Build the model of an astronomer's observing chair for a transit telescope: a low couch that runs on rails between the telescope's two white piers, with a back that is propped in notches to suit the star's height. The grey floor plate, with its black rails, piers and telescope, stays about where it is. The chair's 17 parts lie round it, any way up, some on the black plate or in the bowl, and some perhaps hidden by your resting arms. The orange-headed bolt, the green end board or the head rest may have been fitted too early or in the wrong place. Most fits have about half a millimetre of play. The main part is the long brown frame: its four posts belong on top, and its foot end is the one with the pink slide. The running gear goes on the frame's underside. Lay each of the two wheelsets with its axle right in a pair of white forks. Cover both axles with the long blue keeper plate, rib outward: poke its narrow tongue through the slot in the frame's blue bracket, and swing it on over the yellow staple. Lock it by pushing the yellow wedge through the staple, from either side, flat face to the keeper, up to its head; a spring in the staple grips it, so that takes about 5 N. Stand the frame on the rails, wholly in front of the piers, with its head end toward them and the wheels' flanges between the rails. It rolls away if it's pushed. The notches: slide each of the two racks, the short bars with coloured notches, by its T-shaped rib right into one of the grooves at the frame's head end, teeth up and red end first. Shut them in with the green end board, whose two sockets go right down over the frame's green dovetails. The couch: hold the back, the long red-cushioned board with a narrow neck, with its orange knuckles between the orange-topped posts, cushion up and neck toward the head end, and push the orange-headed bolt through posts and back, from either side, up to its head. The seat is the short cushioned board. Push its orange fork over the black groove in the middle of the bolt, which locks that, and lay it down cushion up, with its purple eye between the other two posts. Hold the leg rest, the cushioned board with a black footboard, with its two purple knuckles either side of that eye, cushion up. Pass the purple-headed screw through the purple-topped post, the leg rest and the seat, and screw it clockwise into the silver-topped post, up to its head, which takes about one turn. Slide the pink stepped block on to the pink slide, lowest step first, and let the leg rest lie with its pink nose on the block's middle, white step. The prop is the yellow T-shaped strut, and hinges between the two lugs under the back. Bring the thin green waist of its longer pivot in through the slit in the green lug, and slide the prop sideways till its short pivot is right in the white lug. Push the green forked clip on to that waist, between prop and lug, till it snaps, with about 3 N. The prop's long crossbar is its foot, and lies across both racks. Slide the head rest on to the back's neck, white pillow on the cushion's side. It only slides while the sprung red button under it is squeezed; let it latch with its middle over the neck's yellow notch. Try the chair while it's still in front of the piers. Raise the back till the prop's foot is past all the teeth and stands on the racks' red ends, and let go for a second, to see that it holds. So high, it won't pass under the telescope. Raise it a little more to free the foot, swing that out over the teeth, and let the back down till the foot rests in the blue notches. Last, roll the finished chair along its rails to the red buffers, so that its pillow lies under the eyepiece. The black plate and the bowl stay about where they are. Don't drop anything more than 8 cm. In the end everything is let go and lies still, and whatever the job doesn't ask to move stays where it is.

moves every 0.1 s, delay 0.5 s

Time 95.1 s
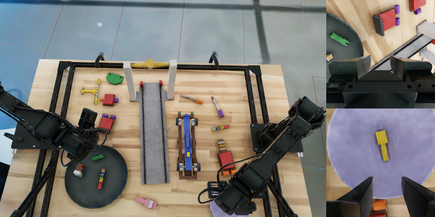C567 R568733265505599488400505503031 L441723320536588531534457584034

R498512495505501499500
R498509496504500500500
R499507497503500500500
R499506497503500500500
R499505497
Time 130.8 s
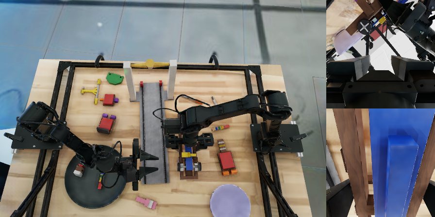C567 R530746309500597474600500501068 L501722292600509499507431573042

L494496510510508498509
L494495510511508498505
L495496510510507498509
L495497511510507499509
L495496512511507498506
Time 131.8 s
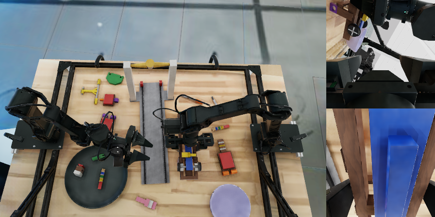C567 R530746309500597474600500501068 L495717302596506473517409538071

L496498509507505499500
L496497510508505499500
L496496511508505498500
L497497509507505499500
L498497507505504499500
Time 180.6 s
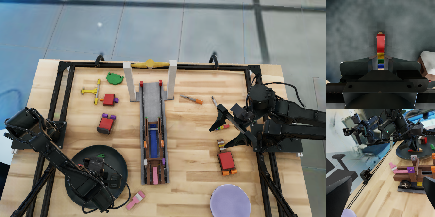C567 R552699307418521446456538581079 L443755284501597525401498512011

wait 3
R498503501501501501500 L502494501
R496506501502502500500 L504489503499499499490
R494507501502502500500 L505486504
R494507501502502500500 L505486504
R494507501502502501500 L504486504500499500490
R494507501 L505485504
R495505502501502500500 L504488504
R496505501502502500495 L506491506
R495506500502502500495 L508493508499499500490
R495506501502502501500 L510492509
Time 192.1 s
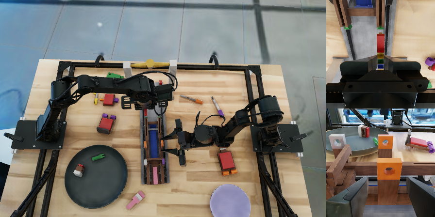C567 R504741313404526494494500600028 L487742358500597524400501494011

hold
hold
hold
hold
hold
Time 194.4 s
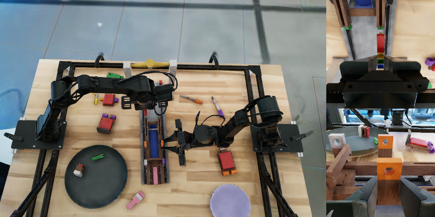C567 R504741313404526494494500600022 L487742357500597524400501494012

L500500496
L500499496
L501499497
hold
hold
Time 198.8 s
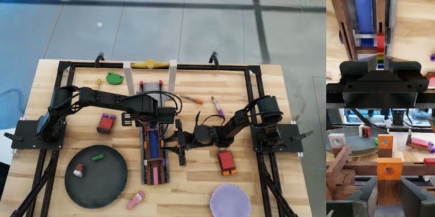C567 R504741313404526494494499600022 L488743339499597523400500494012

L501500494
L500501496
L501501496
L500500496
L500501495
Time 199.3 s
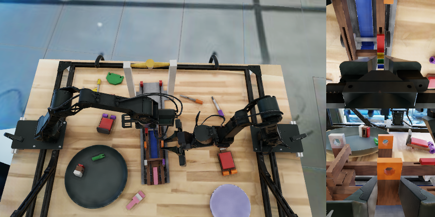C567 R504741313404526494494499600022 L488743338499597523400500494012

L500501496
hold
hold
hold
hold
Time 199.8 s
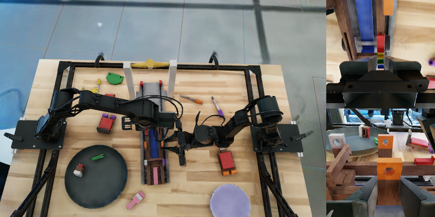C567 R504741313404526494494499600022 L489743335498597523400500494012

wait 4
L500500500500500500514
L500500499500500500513
L500500500500500500508
hold
hold
hold
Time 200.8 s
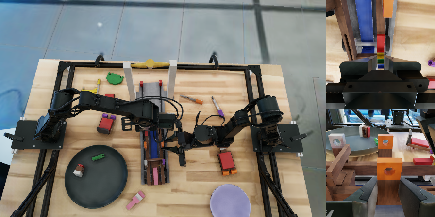C567 R504741313404526494494499600022 L488743335498597524400500494016

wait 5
R500501500500500499519
R500500501500500500519
R500500500500500500516
hold
hold
hold
hold
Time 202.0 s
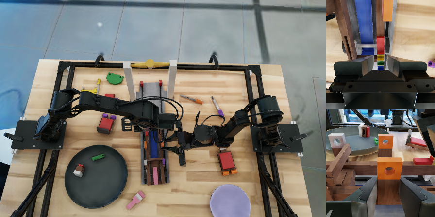C567 R504742313404527494494499600037 L489743335498597523400500494024

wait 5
R506499501 L500496499
R512497501 L500493497
R514497501 L500492498
R514498502500500499500 L499492498
R515499503500500497500 L500492498
R514499502 L500492498
R513500503501500497500 L500492498
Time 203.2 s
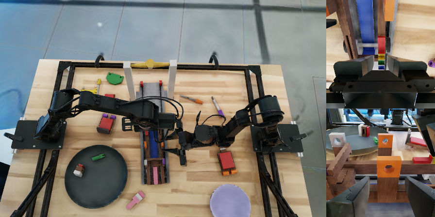C567 R506741313404526494494499600039 L489742334499597523400500494024

R514501504501499495500 L500492498500501500500
R514501504501499494500 L499492499500501499500
R514502504501499494500 L499492498501503498500
R514502504501499494500 L500492499502504498500
R514502506501499494500 L500492499502504498500
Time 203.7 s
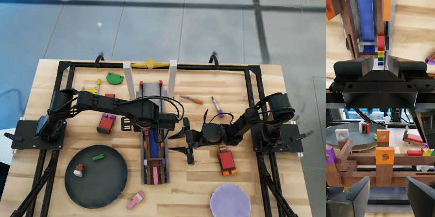C567 R513740314404529495494499600039 L489738333498597523400500494024

R514502505501499494500 L500493499503507496500
R514503505501499493500 L498494499504510494500
R514503505501499493500 L498494500504511494500
R514503505502498493500 L498495500504511494500
R514503506501498493500 L497495501504511494500
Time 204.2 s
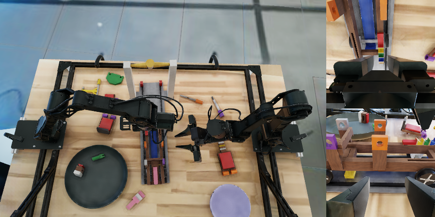C567 R521740317408539494493498600039 L489734332502597525400503499024

R514503505501499493500 L497496500504511494500
R514503505501499493500 L496497500504511494507
R514503505502499494500 L495499501504511494507
R513502506501499494500 L495499502504511494500
R514502505501499493500 L495500501504511494500
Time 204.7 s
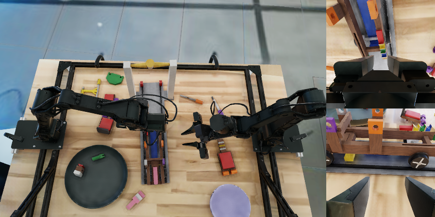C567 R528741319413549492490498599039 L488731333518594529402513517024

R514503506501499493500 L495501501504511494500
R513502506501499494500 L494502501504511494500
R513501505501499494496 L493502502505511494508
R514502506501499493500 L493504501504511494508
R514503506502499493500 L494504501504511494505
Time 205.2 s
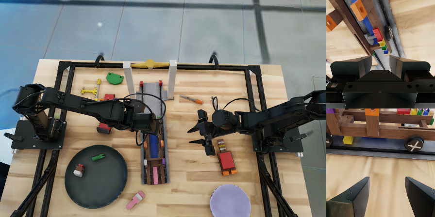C567 R535743322420559492488498599039 L486730333534589529410522537031

R513502506502499494500 L494504501504510494500
R514502505501499493500 L495504501504509494500
R514502505501499493500 L494506501503509495500
R514502505501499493500 L495506501503509495506
R514502506501499494500 L495506500503509495506
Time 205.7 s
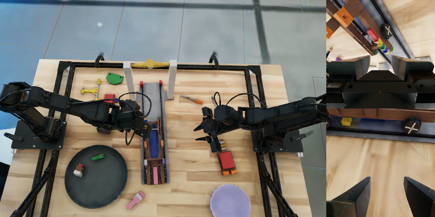C567 R542744325427568492486497599036 L483732334549583527421528555038

R514502506501498494500 L495506500503508495500
R514502506501499493500 L495507501503508496500
R514502506501499493500 L496507501503508496500
R513501506501499494500 L495507501503508496500
R513502506501499494495 L496506500503507496505
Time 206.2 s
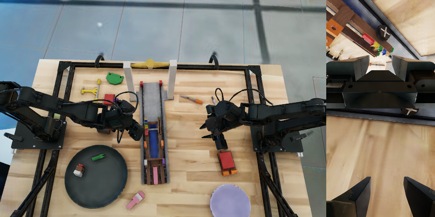C567 R549745327436576492485497599036 L480734334561576523434532568043

R514502506501499493495 L496507501503507496505
R514501505501499493500 L497507500503508496500
R514501505501499493500 L496508500503508496500
R514502505501499494500 L497508500503508496500
R514502506501499494500 L497508500503508496500
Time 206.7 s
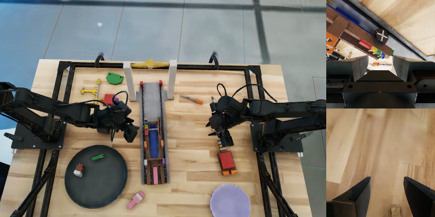C567 R556745330445583492482498598034 L478738335569570518446533578046

R513502506502499494500 L497507501503507495500
R512502505501499494500 L497508500502507496500
R511501504501499494500 L498506500502507496500
R509501504501499495500 L499505500502506497500
R508501503501499496500 L498506500502505498500
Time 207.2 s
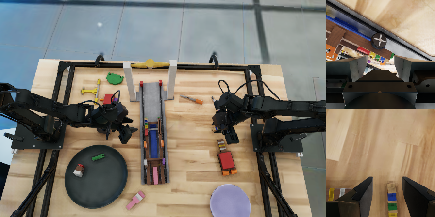C567 R563746333455589492480499598032 L477741335576564511460533586048

R508501504501499497500 L499505499502505497500
R508501504501499497500 L499505499502505497500
R507501503500500497500 L499504499502505498500
R506500502500500497500 L499504500502505498500
R505500502501500497500 L499504500501504498500
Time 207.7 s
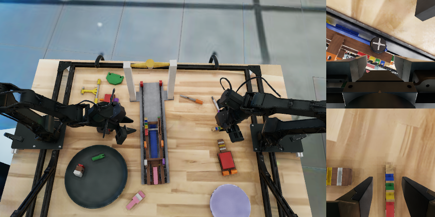C567 R568747335463593493479499598032 L476744335581558505472532590048

R503500502 L499503499501503499500
R503501502501499498500 L500502499501503499500
R504501502 L500503500501503499500
R505501502500499498500 L500503500501504498500
R505500502500500498500 L500503500502504498500
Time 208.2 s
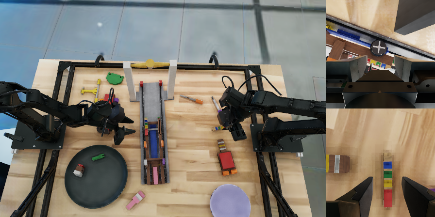C567 R572747336468595493478500598032 L476745335584554500481531593048

R505500502500500497500 L500503499502504498500
R504500502 L501503500501504498500
R504501502501500498500 L501503500501504498500
R505501502501499497500 L500502499502504498500
R505500502 L500503498501504498500
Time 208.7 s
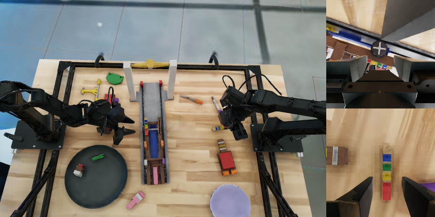C567 R574747337471596493477500597032 L476746335585552495487530595048

R503500502 L500502499
hold
hold
hold
hold
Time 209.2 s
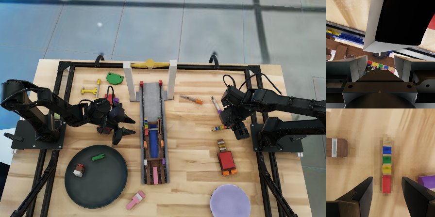C567 R576747338476597494476500597032 L477748334587549491494528596048

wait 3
R498507499
R496512498
R496513499
R497507500
R498507500
R498507500
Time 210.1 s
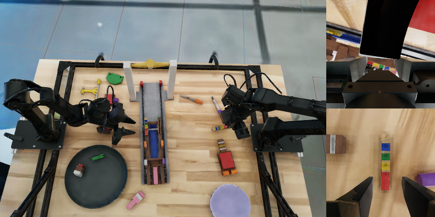C567 R576748338476597494476500597032 L477748334587548490495528596048

R499507500
R499505500
R499505500
R499505500
R499505500
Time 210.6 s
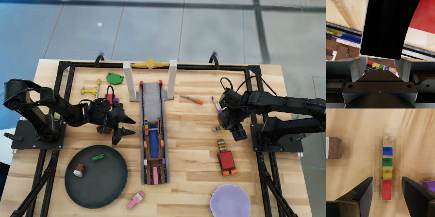C567 R575753337475597494476500597032 L477748334587548490495528596048

R499504500
R500502500500501499468
R500501500500501500468
R500500500500501500481
R500500500500500500489
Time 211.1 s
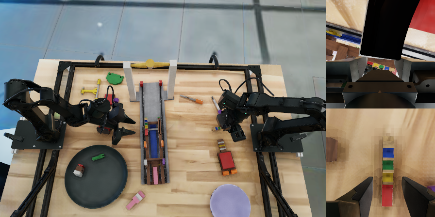C567 R574755337475597494476500597032 L477748334587548490495528596048

R500500500500500500489
R500500501500500500489
hold
hold
hold
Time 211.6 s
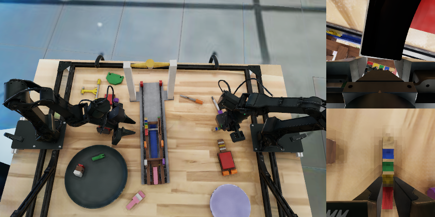C567 R574756337475597494477500597011 L477748334587548490495528596048

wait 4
R500489500
R500478499
R501478495499508498490
R502485491498516496490
R499488487498521496490
R495488486498521496490
R490487485498521497490
R487487486499521497490
